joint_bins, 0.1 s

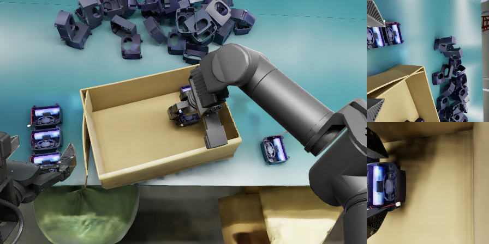R joints -65 -22 73 -62 71 -60 46, 515 -87 28, 21 7 -98, -29 96 0, 81. L joints 23 16 17 -160 47 79 20, 369 224 201, 79 -12 -60, -14 -99 2, 108. Camera 144 -7 850, 38 -8 -92, -1 -100 8

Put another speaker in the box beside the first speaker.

129 132 128 126 122 131 148 213 128 128 128 128 128 128 128 255
